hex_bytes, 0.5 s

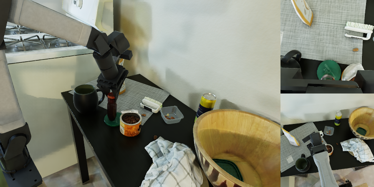R -88 379 587, 19 88 43, 91 1 -41, 32. Camera 503, 3 52 85, 100 -6 0

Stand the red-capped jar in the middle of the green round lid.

7EE802820803805806FFF
